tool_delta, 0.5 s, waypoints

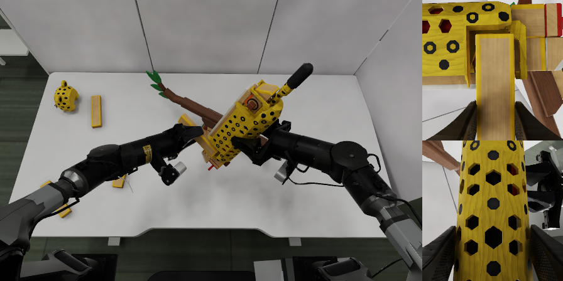R 86 561 286, -79 39 47, -60 -30 -74, 62. L -31 621 311, 79 37 48, -39 92 -7, 31. Camera 856, 1 90 43, 100 -2 0

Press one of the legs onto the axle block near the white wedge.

R500488500505500498459 L503499499501502500525
